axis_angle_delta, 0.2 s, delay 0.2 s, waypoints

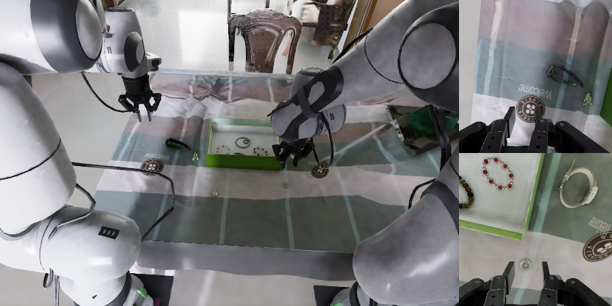R 447 -158 83, 0 -1 -100, 24 -97 1, 39. L 538 345 179, 0 0 -100, 16 -99 0, 30. Camera -214 24 800, 70 2 -72, 6 -100 2

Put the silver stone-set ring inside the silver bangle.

right position: -2.5 0.2 -1.7; rotation: 0.04 0.00 -1.00 11.6
left position: 0.0 0.0 0.0; rotation: -0.91 0.00 0.41 0.4; gripper: 3.0
